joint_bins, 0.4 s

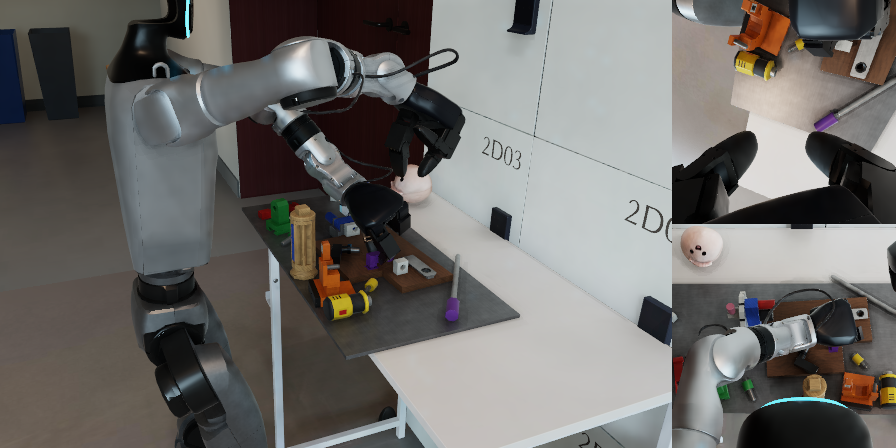R joints -106 -69 100 -13 15 47 30, 331 -163 221, -23 -7 -97, 93 26 -24, 34, tips -16 63 128, -16 106 125, -50 44 59. L joints -81 9 -124 39 7 0 31, 337 -58 33, 24 2 -97, 5 -100 -1, 12, tips 7 74 121, 9 94 127, 46 41 54. Camera -90 -920 514, 34 85 -40, 93 -37 1

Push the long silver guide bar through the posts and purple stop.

128 128 128 128 128 128 128 108 128 128 128 128 128 128 128 128 128 129 129 127 131 128 126 130 0 128 128 128 128 128 128 128 128 128
